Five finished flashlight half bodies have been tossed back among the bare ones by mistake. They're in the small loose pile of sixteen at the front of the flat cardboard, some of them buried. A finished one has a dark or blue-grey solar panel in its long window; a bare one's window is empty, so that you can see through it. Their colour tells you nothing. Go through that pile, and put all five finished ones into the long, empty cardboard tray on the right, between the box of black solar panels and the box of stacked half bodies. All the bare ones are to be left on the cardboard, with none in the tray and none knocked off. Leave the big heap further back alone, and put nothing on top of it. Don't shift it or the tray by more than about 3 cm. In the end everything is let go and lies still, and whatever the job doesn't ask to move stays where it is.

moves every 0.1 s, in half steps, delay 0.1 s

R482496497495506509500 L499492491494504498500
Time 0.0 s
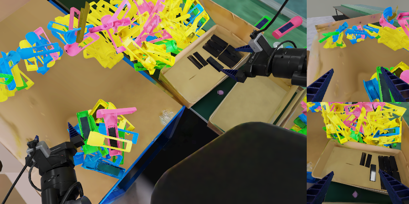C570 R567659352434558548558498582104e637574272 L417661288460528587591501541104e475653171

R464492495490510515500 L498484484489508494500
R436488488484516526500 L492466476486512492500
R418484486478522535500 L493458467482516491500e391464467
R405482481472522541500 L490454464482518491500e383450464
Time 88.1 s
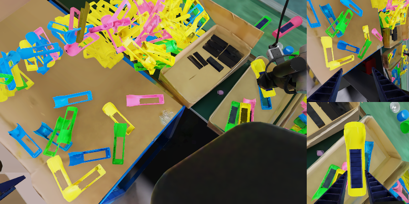C570 R611680337513592537597482513041e623557288 L412640248536575555567438541065e421563162

R537596497500506500490
R528592500
R514572497
R511550498
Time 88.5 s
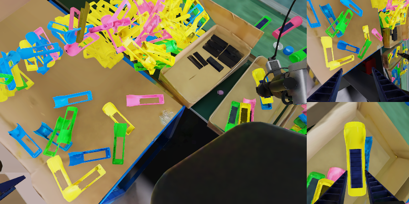C570 R619699337514592537598481509041e625572293 L412640248536575555567438541065e421563162

R506540502
R503538499
R503522499500502500518
R503506499500502500518
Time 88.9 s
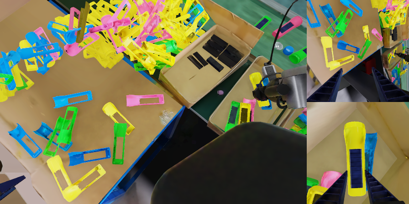C570 R619708337514592537598482509041e625579295 L412640248536575555567438541065e421563162

R502500501500500500515
hold
hold
hold
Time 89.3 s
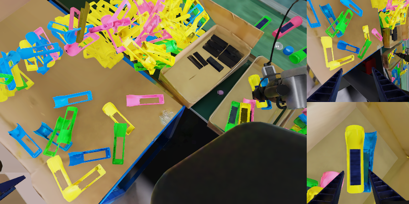C570 R619708337514592536598482509057e625579295 L412640248536575555567438541065e421563162

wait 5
R497478490
R494454483
R491426484
R490406488
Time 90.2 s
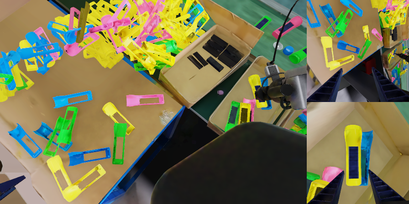C570 R620701335515592536598481509057e625573293 L412640248536575555567438541065e421563162

R488396498
R489396500
R490418503
R493442502
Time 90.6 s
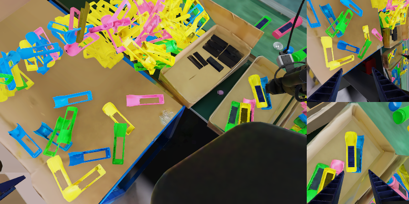C570 R619683333515592536598481508057e622556287 L412640248536575555567438541065e421563162

R496472500
R497492501e488490504
R496500499e493496508
hold
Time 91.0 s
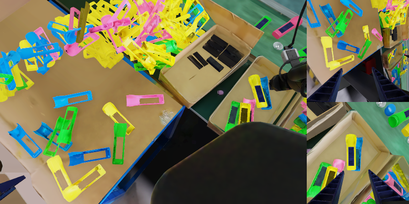C570 R619675334514592536598481509057e619549285 L412640248536575555567438541065e421563162

R496500500
hold
hold
hold
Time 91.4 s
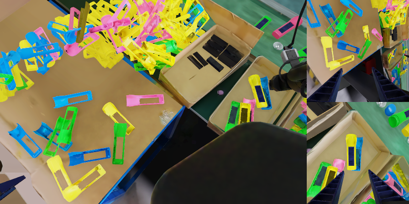C570 R618675334514592536598481509057e619549285 L412640248536575555567438541065e421563162

hold
hold
hold
hold
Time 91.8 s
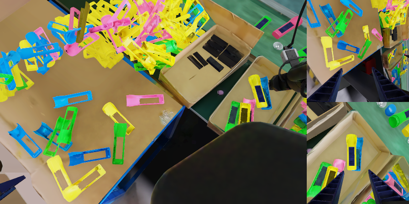C570 R618675334514592536598481509057e619549285 L412640248536575555567438541065e421563162

hold
hold
hold
hold
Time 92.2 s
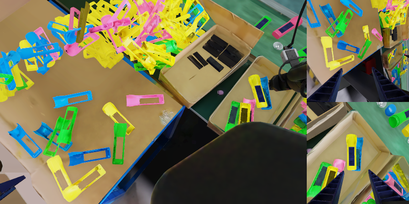C570 R618675334514592536598481509057e619549285 L412640248536575555567438541065e421563162

done
